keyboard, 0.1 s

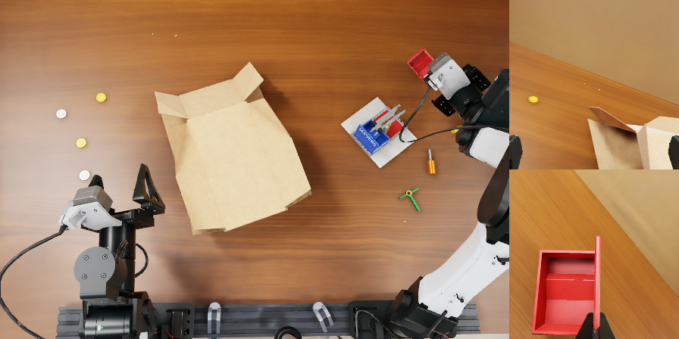R 404 813 483, -20 40 89, 65 -62 43, 3. L -228 711 210, -7 7 99, 94 -34 9, 92. Camera 896, 0 95 30, 100 0 0

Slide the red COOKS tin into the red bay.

R> a4 f1 s10 k6 j3 x3
